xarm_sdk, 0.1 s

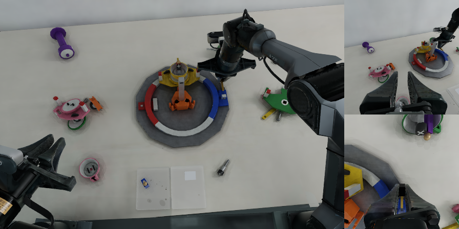R 438 -148 38, 10 3 -99, 2 -100 -3, 12. L 174 245 237, 87 -28 -41, -31 -95 -3, 21. Camera 2 0 695, 43 2 -90, -4 -100 -4
right.set_servo_cartesian([438.4, -148.5, 38.0, -178.4, -6.0, 0.9])
right.set_gripper_position(99)
left.set_servo_cartesian([173.6, 245.1, 236.6, -176.1, -65.6, -21.9])
left.set_gripper_position(179)

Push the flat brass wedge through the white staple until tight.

right.set_servo_cartesian([437.6, -145.3, 38.8, -179.4, -6.4, 2.3])
right.set_gripper_position(0)
left.set_servo_cartesian([173.6, 245.1, 236.6, -176.1, -65.5, -21.9])
